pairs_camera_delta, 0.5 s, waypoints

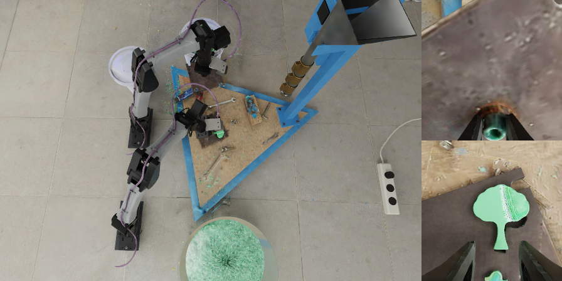R 4 -48 1118, 52 16 84, 9 97 -25, 33. L -27 -298 1024, -1 26 96, -20 94 -26, 16. Camera 1111, 0 -27 -96

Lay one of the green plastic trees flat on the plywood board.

R: position x=+1 y=+8 z=+18 rotation rx=-1.8 ry=-0.8 rz=-0.1 grip=-1 | L: position x=-9 y=+3 z=-14 rotation rx=-0.3 ry=+0.2 rz=+0.3 grip=-16
